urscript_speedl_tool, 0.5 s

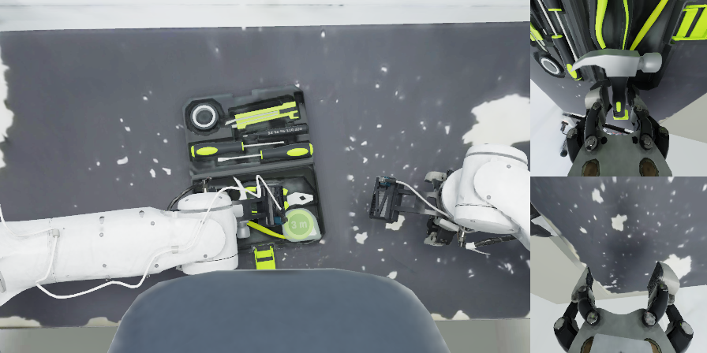R 285 926 113, 0 100 0, 21 0 98, 100. L -93 986 119, -5 97 23, 10 23 -97, 29. Camera 1067, 0 98 19, 100 0 0

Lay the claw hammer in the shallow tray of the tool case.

speedl(in_tool([0.000, 0.000, 0.000, 0.00, 0.00, 0.00]), a=5) # right
rq_move(43) # right
speedl(in_tool([0.051, 0.020, 0.004, 0.06, 0.00, -0.05]), a=5) # left
rq_move(255) # left
